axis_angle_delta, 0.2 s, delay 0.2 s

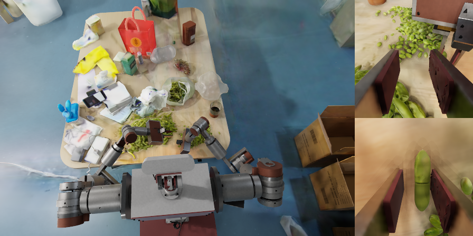R 362 -74 14, 6 25 -97, 97 -23 0, 24. L 425 -2 109, 8 -82 -57, -100 -10 0, 26. Camera -122 -26 1369, 46 -2 -89, -8 -100 -2

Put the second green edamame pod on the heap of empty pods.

right position: -0.6 -1.2 -0.2; rotation: 0.89 -0.38 -0.26 0.3; gripper: 2.3
left position: 0.0 0.0 0.0; gripper: 2.5
